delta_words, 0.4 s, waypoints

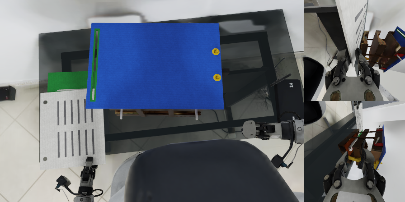R 325 832 65, -92 39 2, -39 -91 14, 39. L -265 1048 -40, 4 27 96, 2 -96 27, 9. Camera 1056, 0 98 20, 100 0 0

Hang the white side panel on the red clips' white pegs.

R open 1 L up 17 near 2 tipaway 3 tipright 2 close 9
